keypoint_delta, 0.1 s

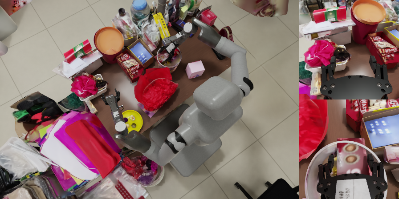R 92 1287 691, -62 70 -35, -49 0 87, 70. L -243 1186 385, -36 28 89, 93 2 37, 70. Camera 1467, 0 96 28, 100 0 0

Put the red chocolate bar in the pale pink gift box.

R501515502500502505505503497
